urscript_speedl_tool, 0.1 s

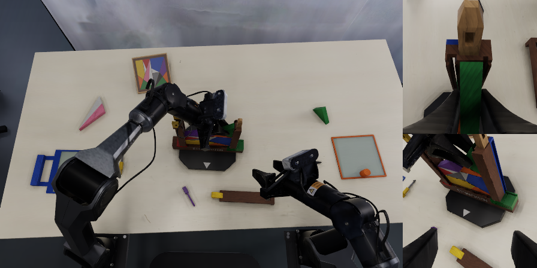R 158 683 177, -55 63 55, 84 36 42, 64. L 58 732 308, 70 72 -6, -8 -1 -100, 16. Camera 907, -1 93 37, 100 1 0

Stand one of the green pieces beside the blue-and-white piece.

speedl(in_tool([0.000, 0.000, 0.000, 0.00, 0.00, 0.00]), a=5) # right
rq_move(89) # right
speedl(in_tool([0.000, 0.000, 0.000, 0.00, 0.00, 0.00]), a=5) # left
rq_move(255) # left
